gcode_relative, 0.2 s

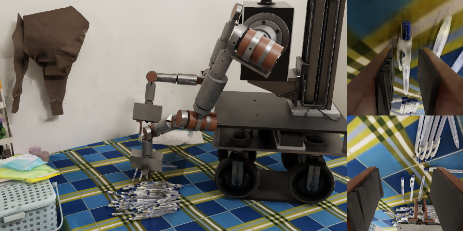R 499 -198 154, 9 27 -96, -99 -7 -11, 40. L 450 16 26, 11 -39 -92, 99 4 10, 19. Camera 79 1705 952, 13 -93 -34, -99 -14 0

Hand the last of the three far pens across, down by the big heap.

T1 G91 G1 X0.0 Y0.0 Z0.0 A0.0 B0.0 C0.0 S40.1
T2 G91 G1 X-1.4 Y-2.1 Z0.3 A-0.2 B0.1 C-0.1 S17.9
